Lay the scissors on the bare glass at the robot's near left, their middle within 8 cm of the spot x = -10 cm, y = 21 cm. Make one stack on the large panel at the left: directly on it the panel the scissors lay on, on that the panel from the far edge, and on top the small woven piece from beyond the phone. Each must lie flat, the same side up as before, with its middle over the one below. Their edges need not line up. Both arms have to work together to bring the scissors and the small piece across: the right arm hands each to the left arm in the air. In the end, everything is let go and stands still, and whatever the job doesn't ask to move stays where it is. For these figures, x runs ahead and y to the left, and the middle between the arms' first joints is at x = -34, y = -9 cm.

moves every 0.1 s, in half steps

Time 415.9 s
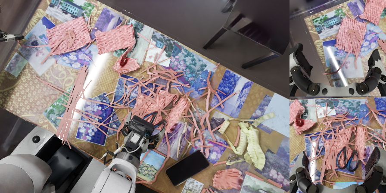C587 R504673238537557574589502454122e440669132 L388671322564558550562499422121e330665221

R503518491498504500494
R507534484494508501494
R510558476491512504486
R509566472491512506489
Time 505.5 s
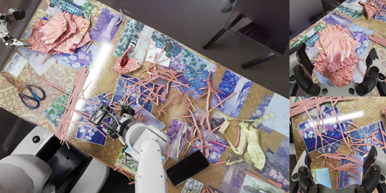C587 R469687239445577531557509582113e502624142 L394681320592531521522500403113e308593280

L465444500
L486470501
L494488503
hold
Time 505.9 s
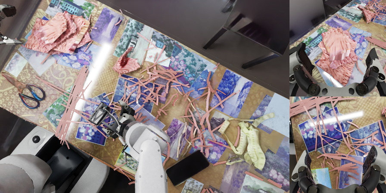C587 R469687239445577531557509582113e502624142 L391675320593530522523500403113e300591276

hold
hold
hold
hold
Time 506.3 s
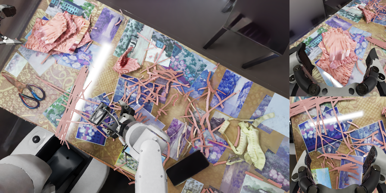C587 R469687239445577531557509582113e502624142 L391675320593530522523500403113e300591276

hold
hold
hold
hold
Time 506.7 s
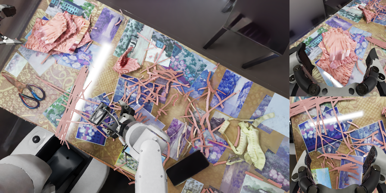C587 R469687239445577531557509582113e502624142 L391675320593530522523500403113e300591275

hold
hold
hold
hold
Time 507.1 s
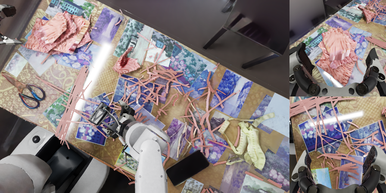C587 R469687239445577531557509582113e502624142 L391675320593530522523500403113e300591275

done
